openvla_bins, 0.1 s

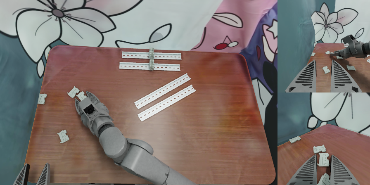R -244 23 726, -56 -43 71, 77 -59 25, 45. L -311 233 504, -5 -77 63, 100 -2 6, 50. Camera 724, 5 -32 -95

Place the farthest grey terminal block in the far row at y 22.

128 128 128 128 128 128 84 128 128 128 128 128 128 109
